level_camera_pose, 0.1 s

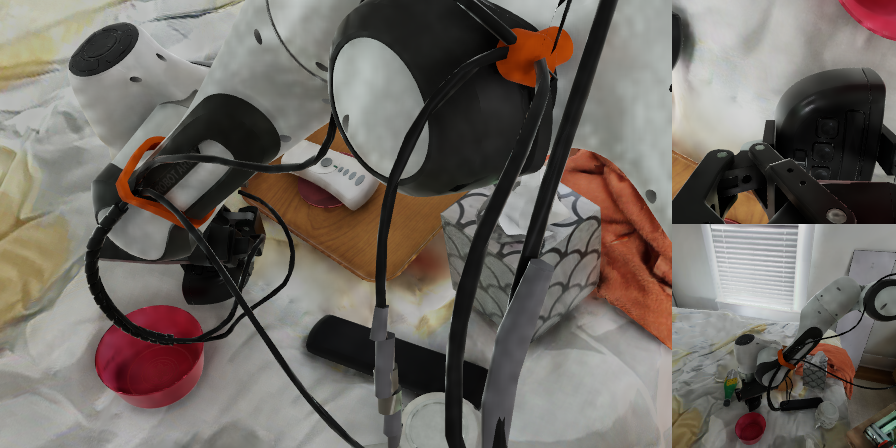R -294 832 592, 1 100 0, -99 1 14, 69. Camera 862, -15 79 60, 98 18 0
R427708398501600500401501514069

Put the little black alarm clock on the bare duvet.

R426712399499600503401498515029
